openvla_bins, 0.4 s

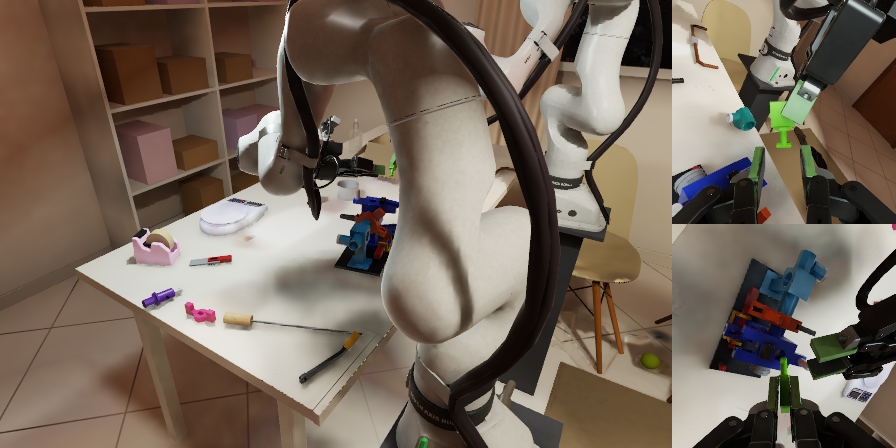R 157 -162 1084, -43 84 34, -89 -32 -33, 8. L 102 -133 1078, 93 7 35, 36 -5 -93, 30. Camera 642, -1 -88 -48

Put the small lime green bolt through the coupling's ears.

128 128 128 128 128 128 0 120 127 125 128 128 128 89
